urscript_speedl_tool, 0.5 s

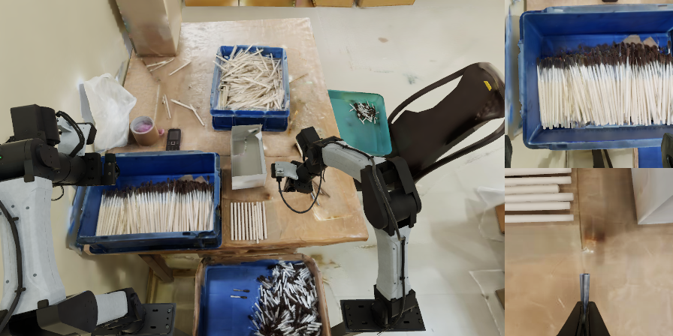R 121 886 496, -46 89 -5, -4 3 100, 4. L -358 596 376, -1 88 48, 100 -1 4, 98. Camera 950, 1 84 55, 100 -1 0

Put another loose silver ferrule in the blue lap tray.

speedl(in_tool([0.006, -0.012, 0.002, 0.00, 0.00, 0.00]), a=5) # right
rq_move(255) # right
speedl(in_tool([0.000, 0.000, 0.000, 0.00, 0.00, 0.00]), a=5) # left
rq_move(0) # left
